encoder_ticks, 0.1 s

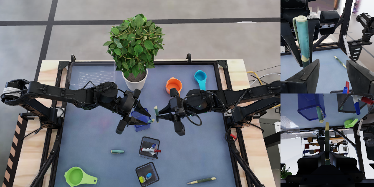R joints 5 71 50 -5 1 6, -33 -58 244, -7 90 -44, -100 -3 9, 11. L joints 1 87 54 19 24 -1, -58 -1 269, -38 -90 -19, -92 37 10, 34. Camera -295 29 1035, 41 -1 -91, -1 -100 1
2104,2860,2619,1994,2058,2115,11,2061,3032,2662,2267,2323,2036,34

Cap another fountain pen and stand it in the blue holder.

2146,2979,2775,1877,2300,2287,0,2026,2950,2711,1926,2284,1996,35
